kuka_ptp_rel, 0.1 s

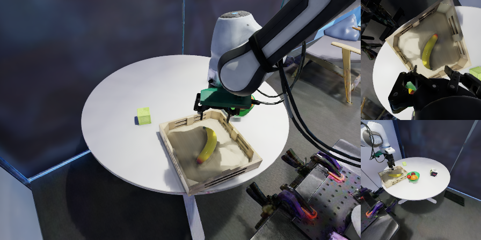R joints 15 16 -4 -134 2 149 57, 510 100 131, 0 0 -100, 72 69 0, 88. Camera 208 491 601, 56 -44 -70, -61 -79 1

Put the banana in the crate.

GRIP(87.8)
